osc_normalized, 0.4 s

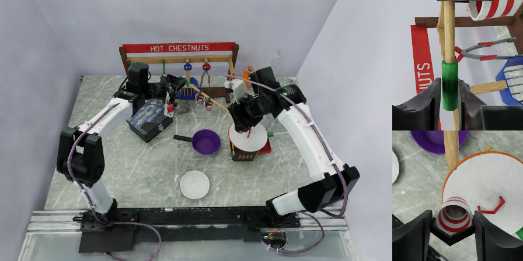R 275 -172 258, 35 37 -86, 72 -69 0, 40. L 445 34 279, 29 -93 -24, -20 19 -96, 15. Camera -175 17 953, 52 -4 -85, -2 -100 3

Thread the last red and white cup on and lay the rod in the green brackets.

[0.016, 0.016, -0.003, -0.003, 0.008, 0.007, 0.42, 0.000, 0.000, 0.000, 0.000, 0.000, 0.000, 1.00]
